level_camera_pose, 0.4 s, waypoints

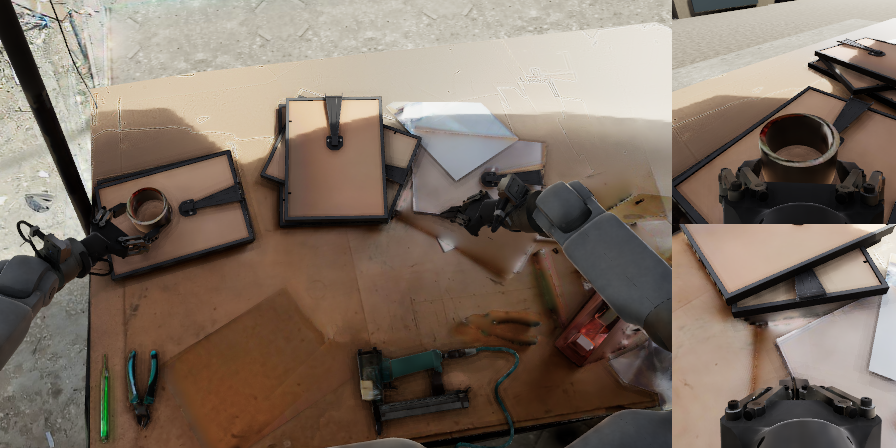R 225 1191 498, -54 79 29, 49 2 87, 4. L -379 1152 483, 52 50 69, 80 0 -60, 82. Camera 1207, 0 93 37, 100 0 0
R556798375446579529549502587004 L405788371552550569580500440082

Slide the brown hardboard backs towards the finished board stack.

R549798385449578536560502580004 L405789371551550569580500440089
